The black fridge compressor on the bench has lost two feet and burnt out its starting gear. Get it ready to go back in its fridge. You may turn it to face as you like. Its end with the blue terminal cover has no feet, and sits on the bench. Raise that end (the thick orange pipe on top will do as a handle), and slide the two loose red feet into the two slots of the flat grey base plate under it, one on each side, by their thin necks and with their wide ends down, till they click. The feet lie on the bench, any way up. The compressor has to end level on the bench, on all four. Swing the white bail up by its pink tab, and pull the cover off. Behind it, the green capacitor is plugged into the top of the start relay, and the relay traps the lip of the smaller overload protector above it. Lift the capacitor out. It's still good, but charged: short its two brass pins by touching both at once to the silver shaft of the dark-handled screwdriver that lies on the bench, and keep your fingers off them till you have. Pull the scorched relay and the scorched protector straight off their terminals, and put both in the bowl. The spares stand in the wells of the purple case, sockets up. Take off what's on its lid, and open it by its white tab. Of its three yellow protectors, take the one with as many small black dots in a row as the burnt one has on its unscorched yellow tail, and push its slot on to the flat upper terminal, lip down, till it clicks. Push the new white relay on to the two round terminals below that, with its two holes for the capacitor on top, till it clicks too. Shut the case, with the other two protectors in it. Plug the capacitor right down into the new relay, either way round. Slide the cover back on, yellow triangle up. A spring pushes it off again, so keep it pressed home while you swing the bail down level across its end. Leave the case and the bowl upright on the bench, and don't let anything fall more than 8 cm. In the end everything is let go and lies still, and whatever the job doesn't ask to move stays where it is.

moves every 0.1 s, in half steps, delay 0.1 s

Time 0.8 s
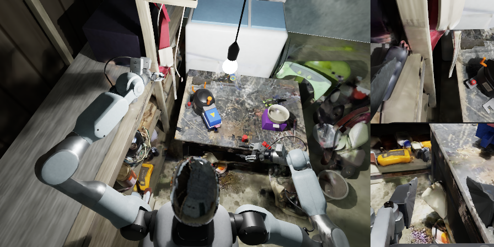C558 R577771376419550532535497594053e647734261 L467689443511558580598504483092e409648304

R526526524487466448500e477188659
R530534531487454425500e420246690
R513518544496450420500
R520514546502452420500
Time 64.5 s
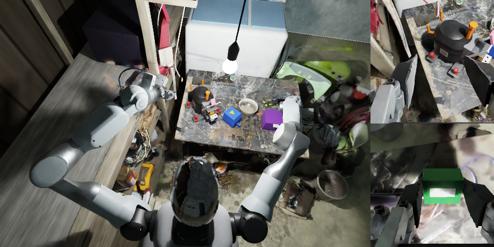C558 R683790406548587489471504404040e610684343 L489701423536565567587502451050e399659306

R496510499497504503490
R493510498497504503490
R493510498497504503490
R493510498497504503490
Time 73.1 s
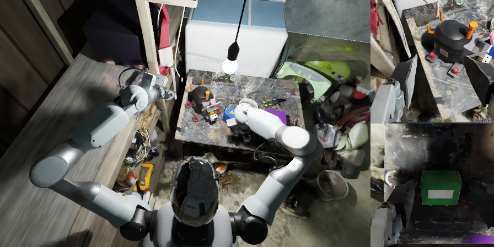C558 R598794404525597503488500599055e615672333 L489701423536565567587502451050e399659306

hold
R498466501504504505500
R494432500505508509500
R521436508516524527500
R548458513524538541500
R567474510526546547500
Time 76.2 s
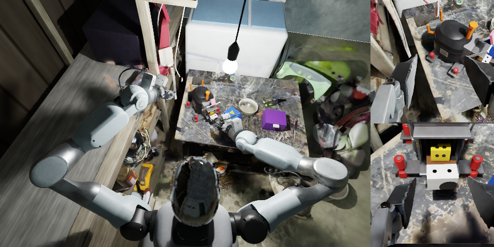C558 R551766425464553577590500543055e642693312 L489701423536565567587502451050e399659306

R492556536
R486542539
R489518526500498500474
R496504509500498500474
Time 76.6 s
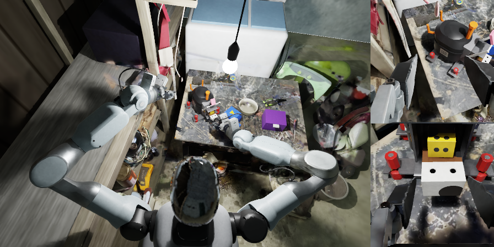C558 R549774432462552576590500545052e638695319 L489701423536565567587502451050e399659306

R501498502500500500480
R500498500500500500488
R500498500502500499488
R500498500502500499488
hold
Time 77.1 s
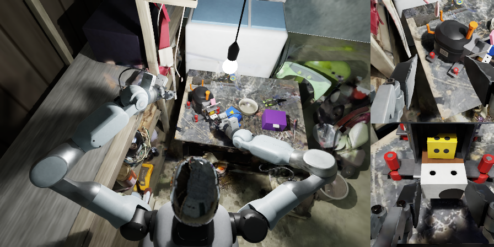C558 R549775432462552576589500545042e638695320 L489701423536565567587502451050e399659306

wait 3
R504500491
R509500481
R513500471
R512500469
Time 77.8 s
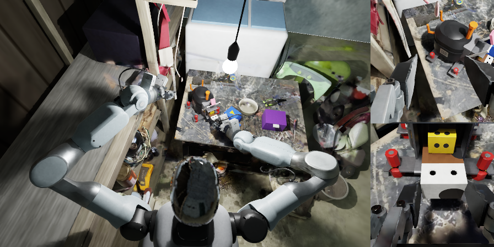C558 R550774430462552577589500545042e639696317 L489701423536565567587502451050e399659306

R520500453
R529502435
R549478467494506500490
R562450507490514501490
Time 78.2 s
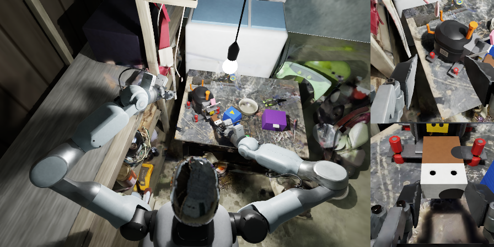C558 R556774421463553576590500544042e644697308 L489701423536565567587502451050e399659306

R573418550492518500490
R580412568489520499490
R588422583487526498490
R592436588485532498490
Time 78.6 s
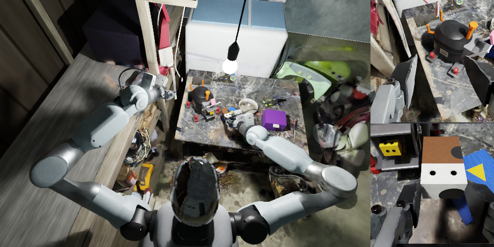C558 R571762429473561575595504531042e645693304 L489701423536565567587502451050e399659306

R596476589478540496490
R601506590474546495490
R595540585470548496490
R595558583470552496490
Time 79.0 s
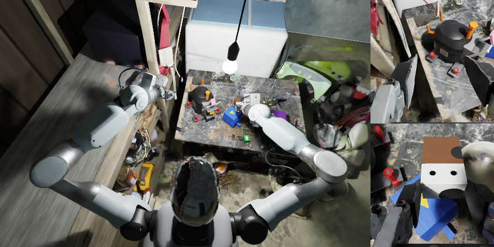C558 R590760445495574567600505501042e636685316 L489701423536565567587502451050e399659306

R578554569476544495490
R562542557480534495490e427504579
R536522531489518499490
R518506513498506499490
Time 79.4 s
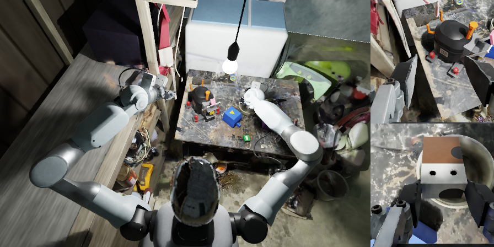C558 R603770457514584552596501473042e622684333 L489701423536565567587502451050e399659306

R504502501
hold
hold
hold
hold
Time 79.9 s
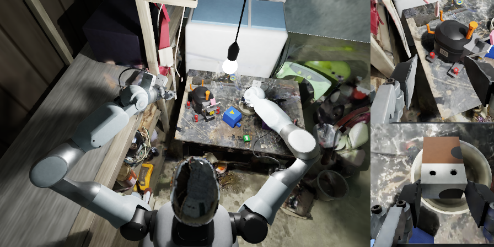C558 R605770458515584552596501472042e621685335 L489701423536565567587502451050e399659306

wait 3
R506524505
R509550508
R509566504
R504564501
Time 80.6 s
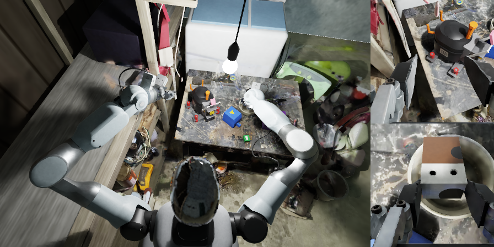C558 R605776459515585551596501472042e621687336 L489701423536565567587502451050e399659306

R501548502
R500536500
R501516502502500499514
R501504502502500499513
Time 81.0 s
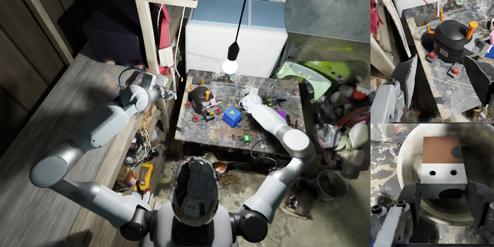C558 R606786459515585551596500472042e620691338 L489701423536565567587502451050e399659306

R498498501500498500511
hold
hold
hold
